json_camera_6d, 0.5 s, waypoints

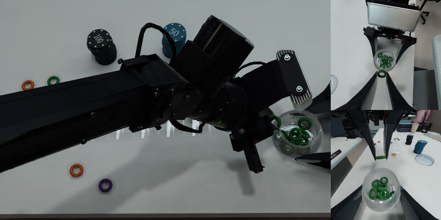R 205 37 706, -91 18 38, 1 -89 45, 74. L 148 18 663, 70 22 68, 18 87 -47, 20. Camera 685, -7 -45 -89
{"right": {"position": [0.205, 0.037, 0.706], "rotation": [-0.418, -0.411, -0.810, 0.006, -0.893, 0.450], "gripper": 0.074}, "left": {"position": [0.148, 0.018, 0.663], "rotation": [0.688, -0.451, -0.568, 0.183, 0.866, -0.466], "gripper": 0.020}}

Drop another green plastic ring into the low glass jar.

{"right": {"position": [0.205, 0.037, 0.706], "rotation": [-0.415, -0.412, -0.811, 0.006, -0.893, 0.450], "gripper": 0.033}, "left": {"position": [0.183, 0.020, 0.667], "rotation": [0.671, -0.458, -0.582, 0.194, 0.867, -0.458], "gripper": 0.000}}
